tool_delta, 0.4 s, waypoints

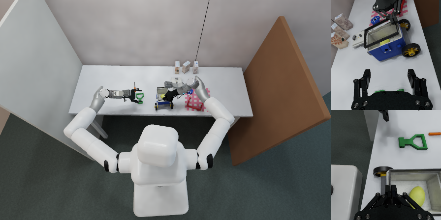R -2 1131 684, -76 64 -8, -11 0 99, 2. L -176 1103 694, 88 43 21, 0 45 -89, 70. Camera 1245, 1 89 46, 100 -1 0

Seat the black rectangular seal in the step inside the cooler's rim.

R499497501504491507498 L500500500500500500501
